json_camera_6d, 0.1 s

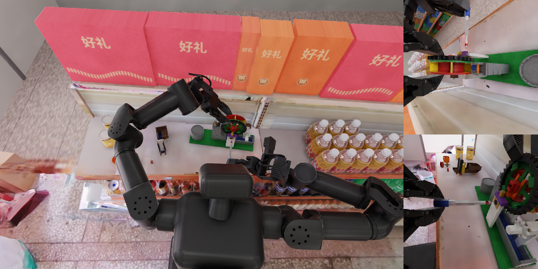R 131 136 1073, -64 5 76, 69 47 55, 18. L 125 -77 1085, 67 47 57, 15 -84 52, 42. Camera 1088, 1 -53 -85
{"right": {"position": [0.131, 0.136, 1.073], "rotation": [0.328, -0.882, 0.338, 0.691, 0.468, 0.551], "gripper": 0.018}, "left": {"position": [0.125, -0.077, 1.085], "rotation": [-0.724, 0.268, 0.635, 0.146, -0.841, 0.521], "gripper": 0.042}}

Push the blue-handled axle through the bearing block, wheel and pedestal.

{"right": {"position": [0.131, 0.136, 1.073], "rotation": [0.328, -0.882, 0.339, 0.691, 0.468, 0.551], "gripper": 0.004}, "left": {"position": [0.124, -0.075, 1.089], "rotation": [-0.725, 0.266, 0.635, 0.146, -0.842, 0.520], "gripper": 0.031}}
